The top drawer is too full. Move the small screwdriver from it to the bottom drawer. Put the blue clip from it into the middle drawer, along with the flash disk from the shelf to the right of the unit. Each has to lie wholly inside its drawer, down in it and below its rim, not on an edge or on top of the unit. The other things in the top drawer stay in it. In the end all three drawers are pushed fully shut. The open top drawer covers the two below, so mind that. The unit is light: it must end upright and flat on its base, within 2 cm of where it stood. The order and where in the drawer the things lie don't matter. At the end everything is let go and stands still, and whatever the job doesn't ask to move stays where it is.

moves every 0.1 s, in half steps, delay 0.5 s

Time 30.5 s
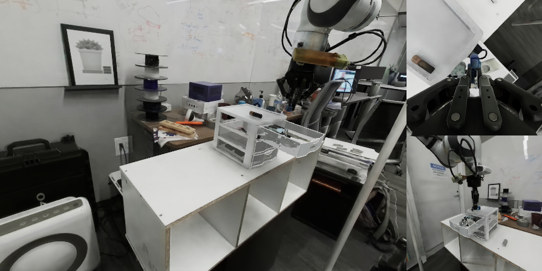C522 R573539410498600502600502494012e631438308

R485524544499454494490
R483538545499468496490
R487546536497480497490
R492548530497490497490
R496534528499494496490
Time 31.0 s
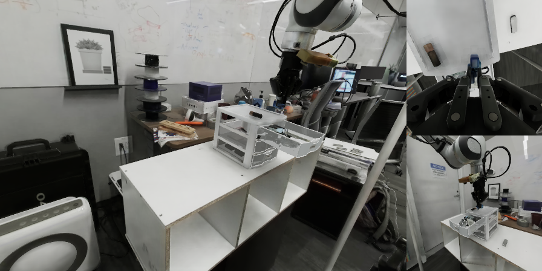C522 R568539418498600501587501549012e628443316

R497520525
R497510523
R498504521
R498504519
R500506516
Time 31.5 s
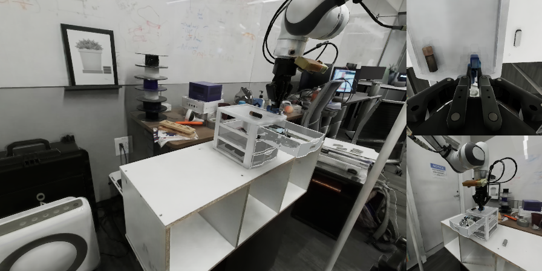C522 R566545421499600499580502560012e626446321

R498506511
R499506506
hold
hold
hold
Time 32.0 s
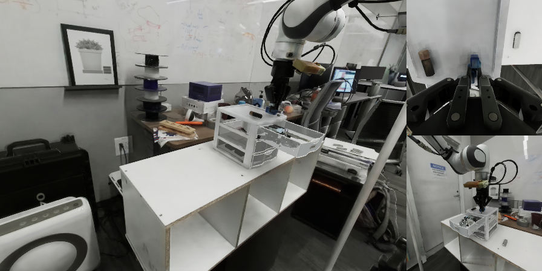C522 R566546423500600500579500561012e625447323

R501498496
R501498496
R501498496
R503498495
R503498497
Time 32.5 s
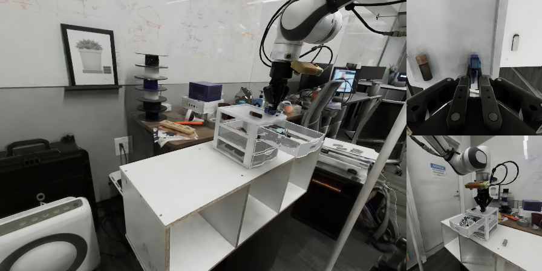C522 R565547424500600500579500561012e625448324

R503498497
R503498497
R501498496
R501498496
R501500496
R501498496
R501498496
R501498496
R501498496
R502500498500500500540
R502500498500500500540
R502500498500500500540
R502500498500500500540
R500498500500500500531
R500498500500500500522
R500498500500500500512
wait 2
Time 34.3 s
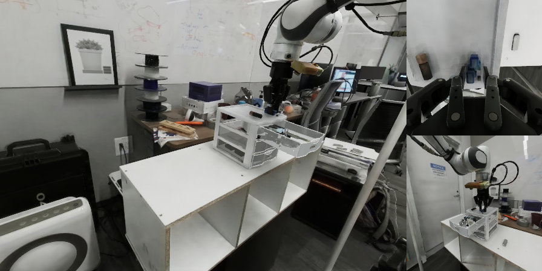C522 R566547424500600499579500561042e625448324

hold
hold
hold
hold
hold
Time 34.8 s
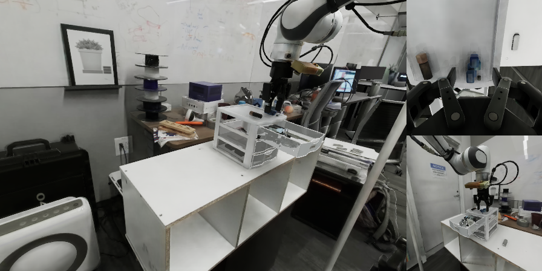C522 R566546423500600499579500561065e625448323

hold
R502484498
R503468495
R510456479502502502500
R517450466505502503500
R532466431510502506500
R549486399512502508500
R565504369517502511500
R581516347519502512500
R590518335521502514500
R595516329521500514500
R592512340523500513500
